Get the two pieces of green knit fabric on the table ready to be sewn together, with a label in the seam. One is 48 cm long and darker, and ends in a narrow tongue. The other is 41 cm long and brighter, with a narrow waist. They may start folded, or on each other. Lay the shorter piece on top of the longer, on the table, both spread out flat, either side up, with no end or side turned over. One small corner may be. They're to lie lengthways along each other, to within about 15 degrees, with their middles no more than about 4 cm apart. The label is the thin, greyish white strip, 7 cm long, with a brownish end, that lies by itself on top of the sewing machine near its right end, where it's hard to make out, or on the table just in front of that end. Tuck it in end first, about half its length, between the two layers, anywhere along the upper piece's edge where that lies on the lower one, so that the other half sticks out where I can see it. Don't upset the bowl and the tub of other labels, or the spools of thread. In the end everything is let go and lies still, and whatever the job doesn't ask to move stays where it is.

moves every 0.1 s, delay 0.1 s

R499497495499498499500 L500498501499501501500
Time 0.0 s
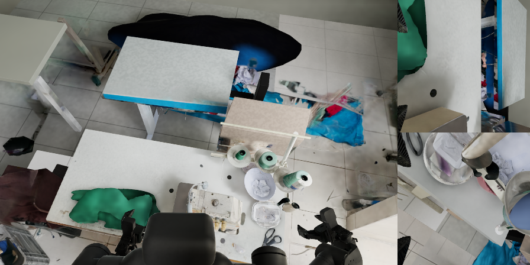C563 R622823302473583548590504544095e570746225 L435819313518557580598498480095e409731192

R498494490498497498500 L499495501498503503500
R498493486497496497500 L499492502498504504500e476495506
R498493485497496498500 L498492502498503504500e474495508
R498493486497497498500e504493481 L502493501498504503500
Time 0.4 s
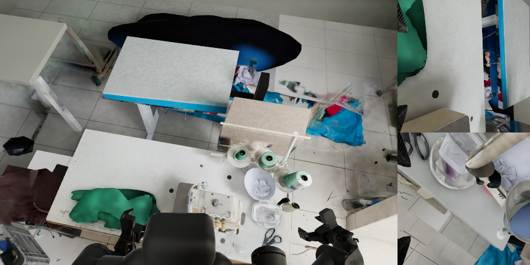C563 R621821298473586544587503548095e569745221 L434817314518561577597502476095e404730194

R498492486497497497500e505491479 L502493501498504502500
R497493484496495497500 L500493501498504503500
R498496489497497498500 L499495502499502502500
R498496490498497498500 L499494502499502502500
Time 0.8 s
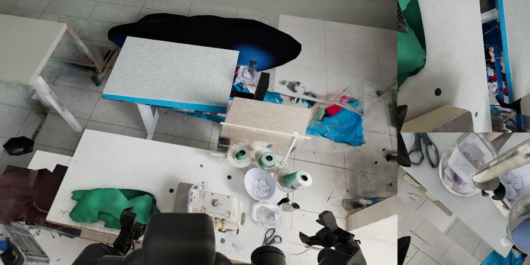C563 R621818293474588540586501552095e570743215 L435815314519564575596504471095e399729195

R496494488497496498500 L498494502499503503500e489498505
R496494486497496498500e505490482 L498491504499504504500
R497493487497496497500e506488480 L499493502498504504500
R497494483495496497500 L499491505499503503500
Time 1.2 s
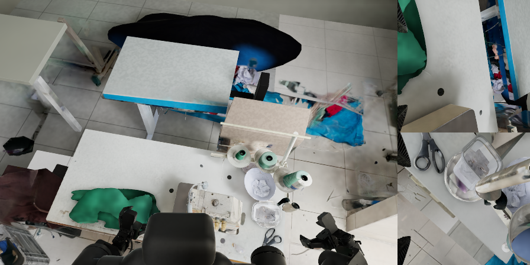C563 R620815289475590536583500556095e571741211 L434813314520567571594508467095e396728197

R496493485496496497500 L498491505498503504500
R496494488497496498500 L499491504499503503500
R492496489498496499489e502490485 L500490505499504503500
R489497491499496499489e501489483 L498493503498504504500
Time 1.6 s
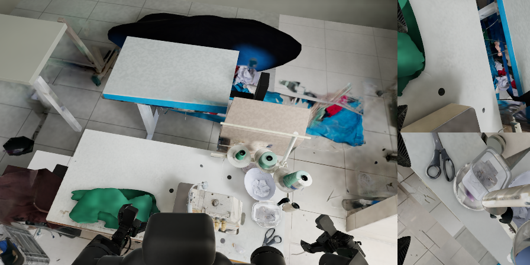C563 R618812285476592532580500560094e571738206 L434811314520570568592511463095e393728199

R487498489498496498491 L499490506499503503500
R487498490498496499500 L499491505499503503500
R486498491499496499500 L499490505499504504500
R486498492499496499500 L499491505498504504500
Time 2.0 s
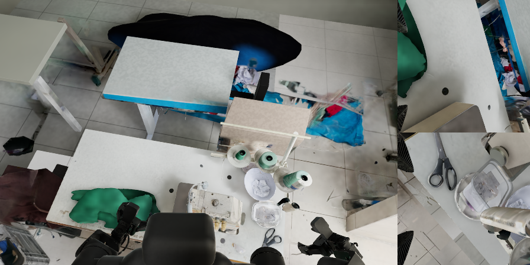C563 R613811281477593529576499565084e571735200 L433809315519574564589515457095e390728202

R488499493499497500500e502489487 L500492505499503503500
R488499494499497500486e504488487 L500492505499503502500
R487500492498496499486 L500493503499503503500
R485500494499496500489 L499491505499503503500
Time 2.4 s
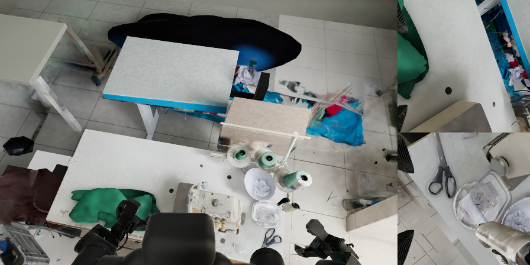C563 R608810279476593527573499568075e570732196 L432806316518577561586517453095e387729206

R485500494499497500500 L500492503499504503500
R485500494499497499500e500490488 L500491504499504503500
R484500494499497500500e502488488 L500492503498503503500
R484500492499496500500 L501492504499503503500
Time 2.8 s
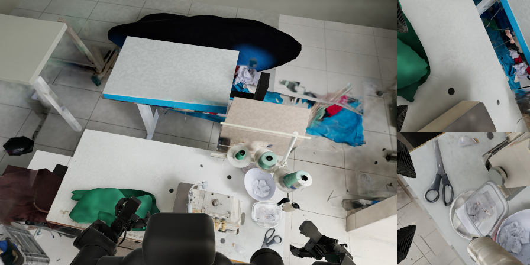C563 R602810277475594525570499571070e569730193 L432804316517580558583519448095e384730210

R488500495499497500500 L502493504499503502500
R487500495499497500486 L502493503499503502500
R486500495499497499486e503489491 L501492504499503502500
R484500494499496500489e504486489 L501493503498503503500
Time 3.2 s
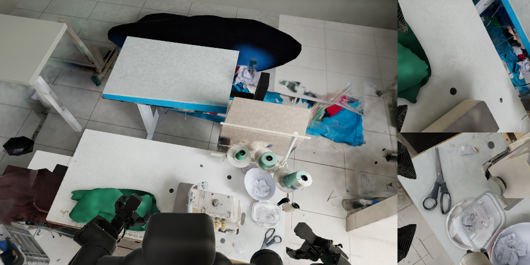C563 R598810276475594524568499573064e569728190 L431802316517582555581521445095e383731213

R484500493499496500500 L500492503499504503500
R486500494499496499500 L502491504499504502500
R484500494499496500500 L500493503498503503500
R484500495500497500500e503488492 L501492505499503503500
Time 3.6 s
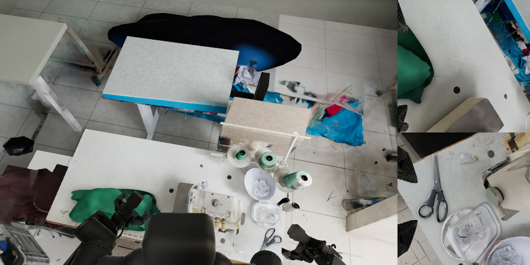C563 R592809274475594521563499577057e570724187 L431800317515585551577522440095e380732219

R487500495500498500500e506487492 L502493504500503502500
R487500493498497500486 L502493503499503502500
R486500494499496500486 L501494501498504503500
R485500495499496500490 L501492504499504503500
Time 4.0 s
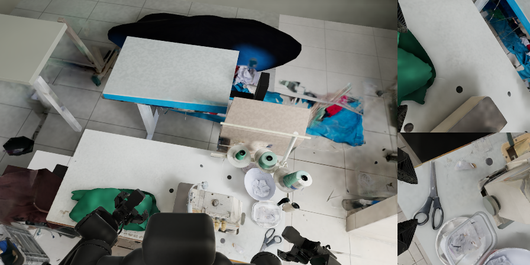C563 R587809273474594520560499580047e570720184 L431798317514586548573524436095e379733225

R485500495499497499500 L501492503499503503500
R484499496499497500500e504490494 L501492504499503503500
R483500495499497500500e506488495 L501492504498504503500e493498523
R485500493499496499500 L500492504498504503500e491495523
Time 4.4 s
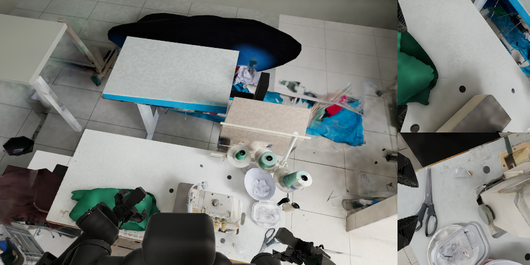C563 R582809271474595519558499582044e570718183 L431796317512588545570524433095e377733232

R487500495499496500500 L498492507500502503500
R488501496 L497494506500502503500
R486501497 L495493507499502504500
R484501497500499501500 L494491508499502505500
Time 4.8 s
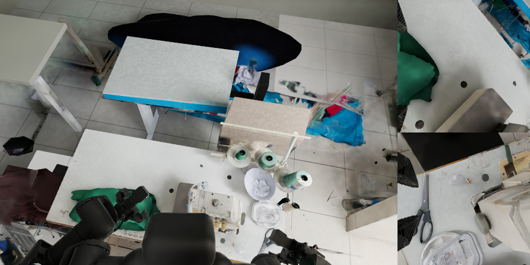C563 R576809270474595517554500584044e571716181 L432794317512590541565524428095e372729242

R483501497e503492496 L493491510499502505500e487482533
R484501497501498501500e504491496 L494492509499503504500
R483501495 L496493507499503503500
R484501496 L498493505499503503500
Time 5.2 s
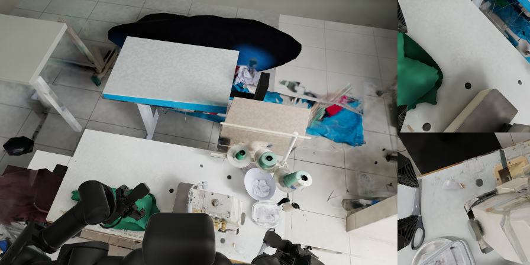C563 R570810269473595518553499585044e570714180 L430791318509592538561526425095e368723254

R487501497 L498495504499503503500e495486520
R487501498500499501500e503496499 L497495504499503503500e496486520
R486502498e505495499 L497494504499503504500
R484502498 L498493505499503504500
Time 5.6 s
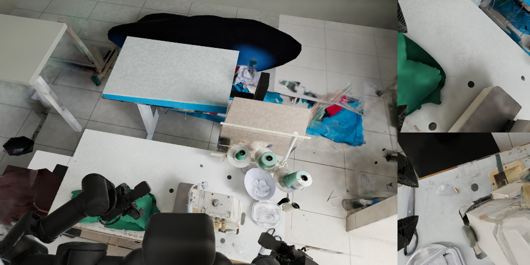C563 R566810268473595518553499585044e570713179 L429789319507593536557526422095e366719260

R484502498500498501500 L499494505499503503500
R483501498 L497494505499503503500
R484501498 L497494504498503504500e499484521
R483501498 L497493505498503504500e500484521
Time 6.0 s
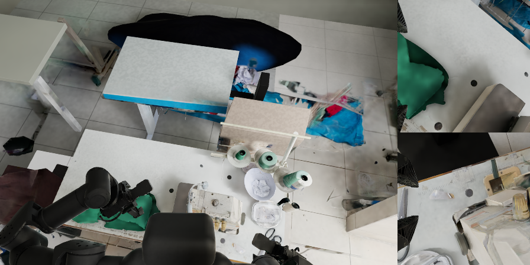C563 R560811268472594517551499586044e570713179 L429787319504594533552526419095e366715268

R487501498500499501500 L498494506499502503500
R493501499e506496500 L497491505498504505500
R498501499e508496501 L498488504496507507500
L495484510497508508500
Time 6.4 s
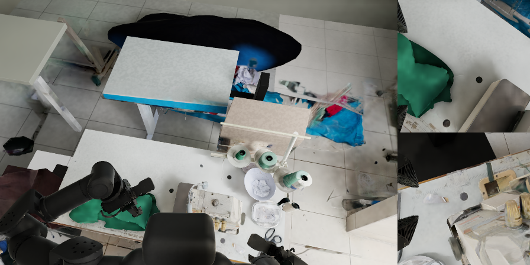C563 R556811267471594517550500586044e570713179 L429784319500596527545524414095e367708277

R498500499 L496488510499505505500
L497488508499505506500
L497488504496506507500
L496484509496507508500
